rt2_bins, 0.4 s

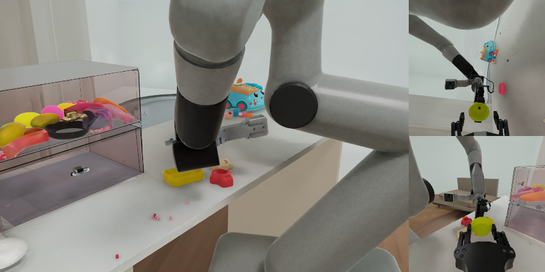R 240 -24 111, -25 97 0, 97 25 0, 48. L 229 14 113, 26 -97 0, -16 -5 -99, 68. Camera -4 907 380, 21 -92 -33, -97 -22 0

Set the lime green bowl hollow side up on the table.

0 127 132 128 128 128 128 122 129 124 128 128 128 128 2
